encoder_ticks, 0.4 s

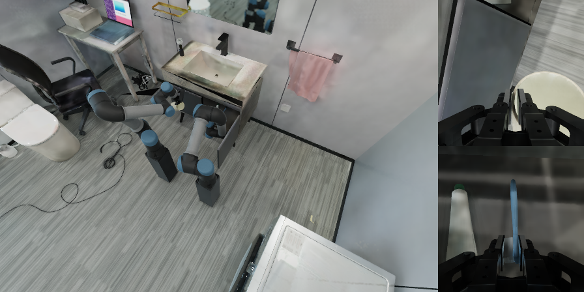R joints -166 -16 92 -224 -99 5, 715 32 51, 85 6 -52, 7 -100 0, 15. L joints -204 -110 137 -140 -77 51, 433 269 399, 44 5 -89, -85 -30 -44, 7. Camera -499 -637 1674, 46 26 -85, 49 -87 0
164,1863,3095,-499,924,2107,15,-268,794,3608,453,1171,2628,7

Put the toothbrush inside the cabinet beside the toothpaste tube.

158,1905,3049,-494,928,2102,0,-268,794,3608,453,1171,2628,0
